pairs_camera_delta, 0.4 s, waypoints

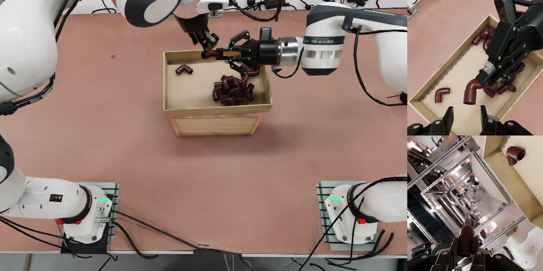R 52 -255 762, -100 2 3, 3 83 55, 22. L -6 -263 704, 16 17 97, 71 66 -23, 41. Camera 1047, -2 -32 -95

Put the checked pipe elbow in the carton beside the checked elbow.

R: position x=+1 y=+0 z=+0 rotation rx=+38.5 ry=-0.5 rz=-0.9 grip=-22 | L: grip=+1
